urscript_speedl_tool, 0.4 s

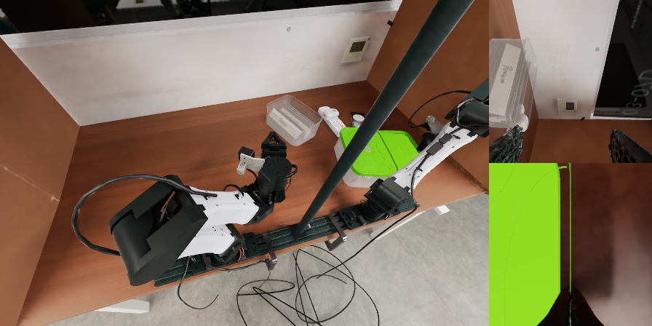R 769 650 588, -1 94 35, 100 1 -1, 2. L 85 449 429, 6 2 100, -1 -100 2, 55. Camera 667, 0 79 61, 100 0 0

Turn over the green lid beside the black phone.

speedl(in_tool([0.031, 0.000, -0.072, 0.00, 0.01, 0.00]), a=5) # right
rq_move(255) # right
speedl(in_tool([0.000, 0.000, 0.000, 0.00, 0.00, 0.00]), a=5) # left
rq_move(96) # left
